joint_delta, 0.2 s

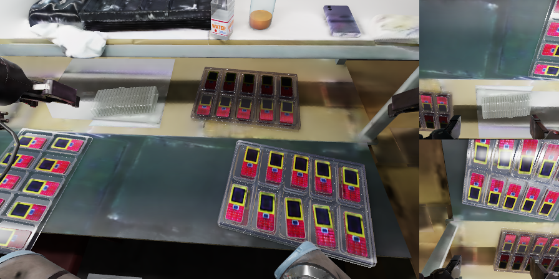R joints 46 -126 111 -94 -70 -40, 374 -360 417, 47 2 -88, 0 100 2, 88. L joints 71 -126 113 -103 -81 -16, 379 363 415, 48 1 -88, 0 100 0, 88. Camera 65 -3 754, 56 7 -83, 7 -100 -4

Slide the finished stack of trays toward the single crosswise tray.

R487499520491497518500
